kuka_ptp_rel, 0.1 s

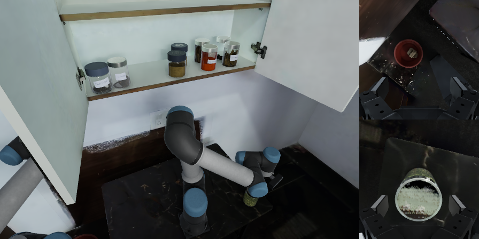R joints -291 -101 133 -123 -90 49, 0 -682 146, 1 -1 -100, -34 94 -1, 85. L joints -204 -116 115 -89 -90 17, 334 303 320, -1 0 -100, -66 -75 0, 85. Camera -432 -77 1099, 75 -26 -61, -32 -95 0

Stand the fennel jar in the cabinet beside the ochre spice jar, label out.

R: PTP_REL {A1 0.28, A2 0.19, A3 0.41, A4 -0.59, A5 0.00, A6 0.27}
R: GRIP(85.0)
